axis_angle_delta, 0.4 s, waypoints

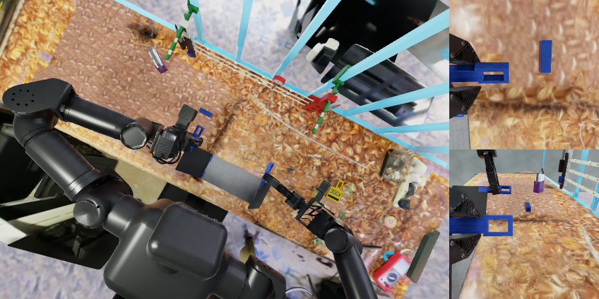R 276 -185 119, 13 87 -47, 3 -48 -88, 22. L 258 147 79, 19 -17 -97, 5 -98 18, 29. Camera 295 32 996, -1 -1 -100, 52 -86 0

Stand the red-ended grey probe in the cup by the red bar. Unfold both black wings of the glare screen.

right position: -0.1 -0.5 0.2; rotation: 0.98 0.20 -0.03 2.9; gripper: 1.6
left position: -0.1 1.5 -1.8; rotation: 0.76 0.48 0.44 1.2; gripper: 3.0
